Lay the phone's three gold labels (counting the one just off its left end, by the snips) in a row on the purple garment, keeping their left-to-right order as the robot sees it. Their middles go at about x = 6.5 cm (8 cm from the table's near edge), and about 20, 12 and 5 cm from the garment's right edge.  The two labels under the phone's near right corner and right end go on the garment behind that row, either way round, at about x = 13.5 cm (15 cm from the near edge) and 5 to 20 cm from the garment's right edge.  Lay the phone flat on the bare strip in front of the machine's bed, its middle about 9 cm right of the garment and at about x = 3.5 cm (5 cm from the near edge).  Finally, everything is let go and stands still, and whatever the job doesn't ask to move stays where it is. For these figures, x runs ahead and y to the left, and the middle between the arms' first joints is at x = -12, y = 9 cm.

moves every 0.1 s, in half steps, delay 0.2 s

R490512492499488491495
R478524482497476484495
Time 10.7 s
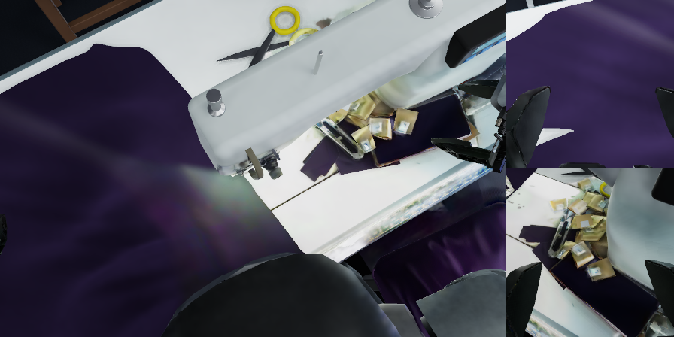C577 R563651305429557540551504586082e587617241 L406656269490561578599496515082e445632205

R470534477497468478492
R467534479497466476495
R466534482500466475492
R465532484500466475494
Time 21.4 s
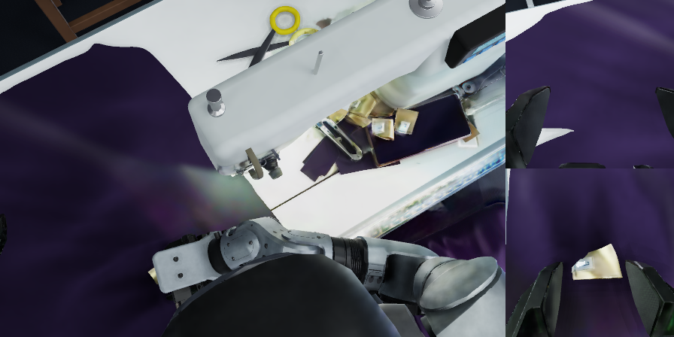C577 R466677250425562476470500595048e544644253 L406656269490561578599496515082e445632205

R496496494
R497496497
hold
hold
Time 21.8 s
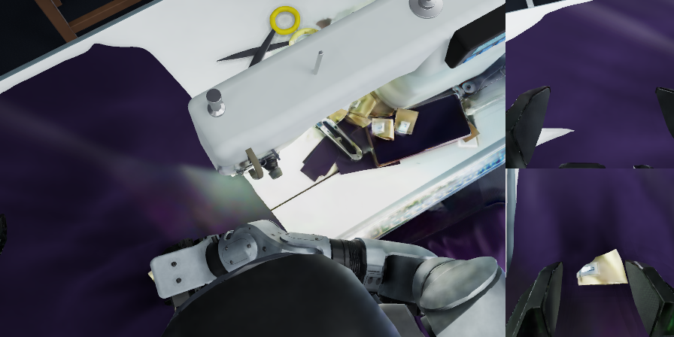C577 R465676249425561475468500595048e544644253 L406656269490561578599496515082e445632205

hold
R504480501500502500500
R507462504
R530462518503506499500
R550474533503510497500
R565486545506514496500
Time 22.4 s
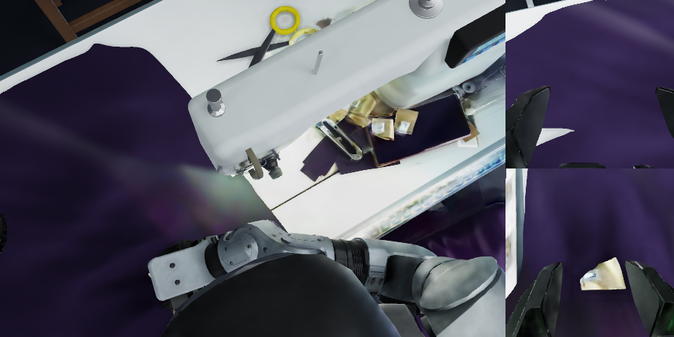C577 R466672249425560474468501595048e545643253 L406656269490561578599496515082e445632205

R567490547505516497500
R565494547505516497500
R563494546504516499500
R565494547504514499500
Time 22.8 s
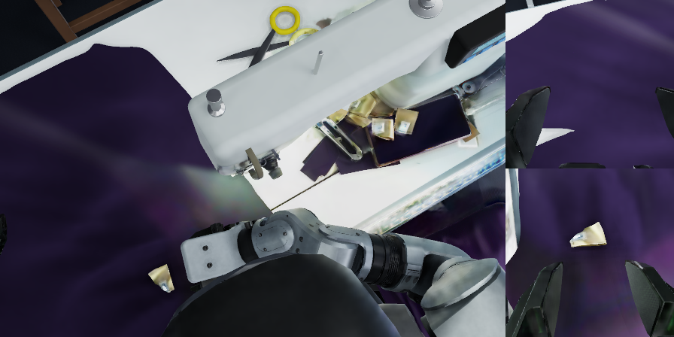C577 R477670255425563481475500597048e554642253 L406656269490561578599496515082e445632205

R565496547503514499500
R564496549504514499500
R566496549504514499500
R554496541504512499500
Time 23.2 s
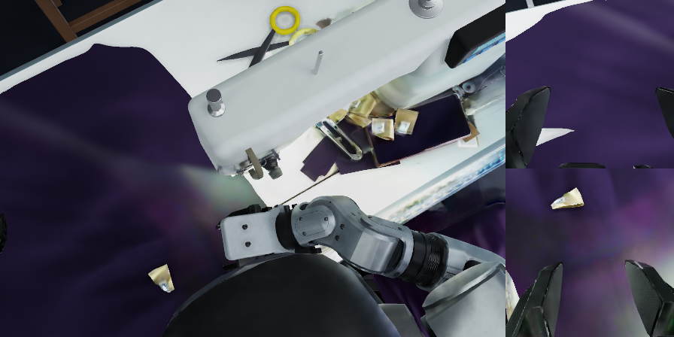C577 R488670263424564488484499599048e564639251 L406656269490561578599496515082e445632205

R554494541504512499500
R563496546503514497500
R553498538503512497500
R554498541503512497500
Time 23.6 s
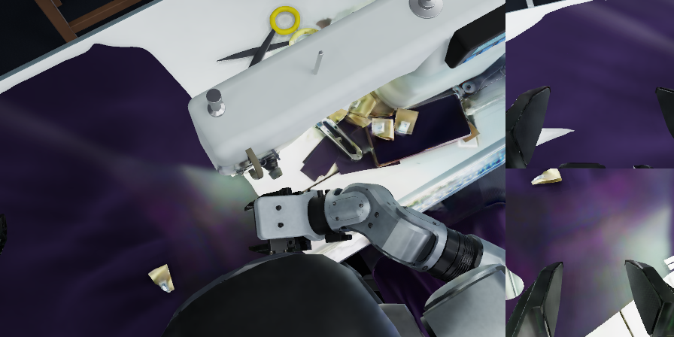C577 R500669270424565495492498600048e572635247 L406656269490561578599496515082e445632205

R565502545504514495500
R561504539504512495500
R560500541504512495500
R567500545504514495500
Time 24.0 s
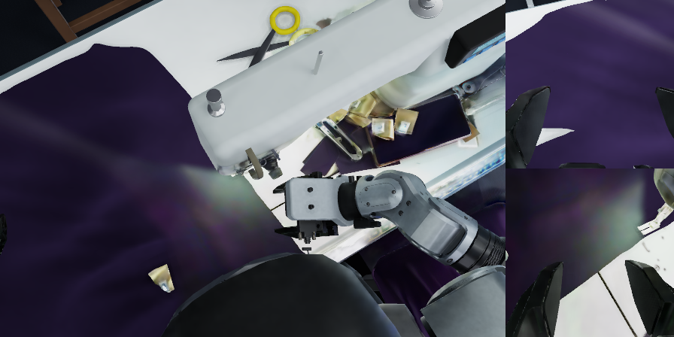C577 R509669276425566501499497600048e577631245 L406656269490561578599496515082e445632205

R565502545503514492500
R566502549502514494500
R571502553503514492500
R577502555504516493500
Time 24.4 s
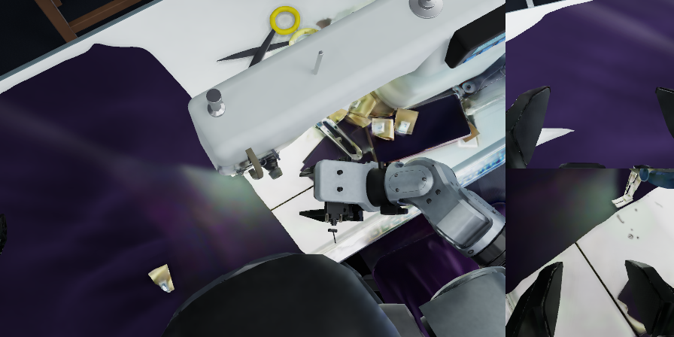C577 R516669281426567506504496600048e579628243 L406656269490561578599496515082e445632205

R578500557504516493500
R579500560503518492500
R567500552503516492500
R567500554502516494500
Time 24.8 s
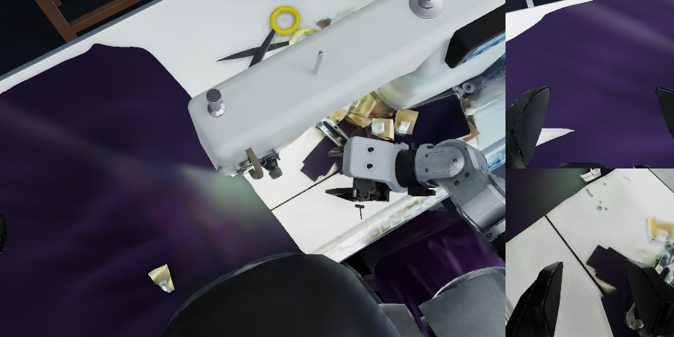C577 R527669290428568512512495599048e581626244 L406656269490561578599496515082e445632205

R566498555504514495500
R556498546504512495500
R551498542503512492500
R548498541503512492500
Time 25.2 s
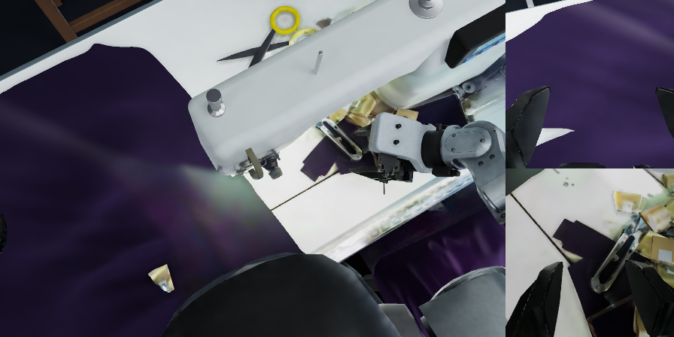C577 R536670297430569517519495598048e582625246 L406656269490561578599496515082e445632205

R548498541502512494500
R539498530504508495500
R535496528504508495496
R533494528504506495500
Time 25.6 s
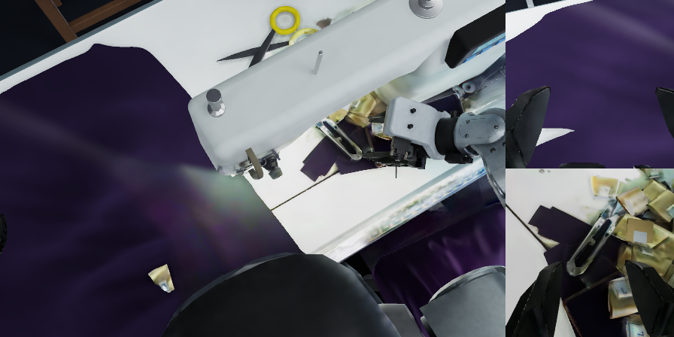C577 R541670303432570521523494597048e581625249 L406656269490561578599496515082e445632205

R531494527502508494500
R530496525502508494500
R530496523502508494500
R530494525504506495500
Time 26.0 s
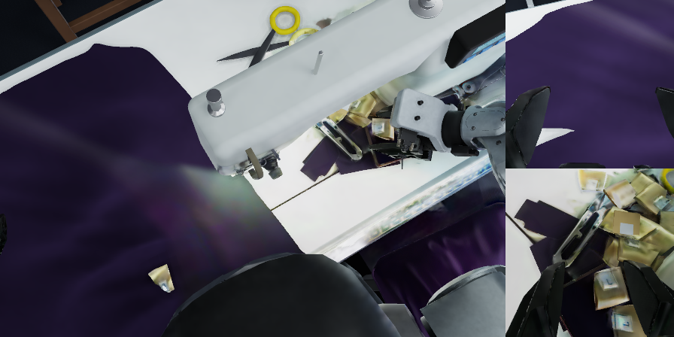C577 R544671305433571522525494597045e581625250 L406656269490561578599496515082e445632205

R530494525504506495500
R525494519504506495500
R523494514504504495500
R520492511503504497500
